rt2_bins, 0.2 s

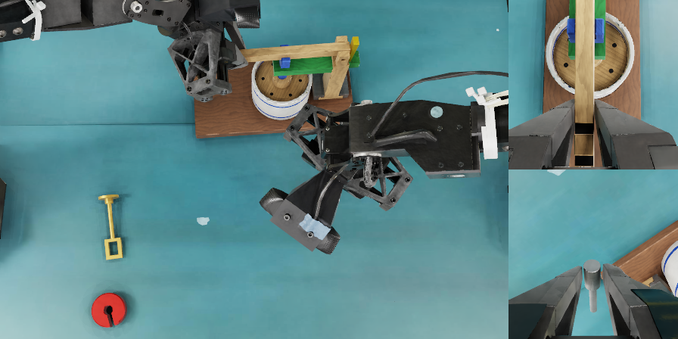R 46 -106 131, 12 -1 -99, 59 81 7, 11. L 195 22 148, 6 -57 -82, -100 -9 -1, 11. Camera -157 4 837, 27 0 -96, 0 -100 0

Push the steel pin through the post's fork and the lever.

0 143 124 136 119 118 181 255 128 128 128 128 128 128 255
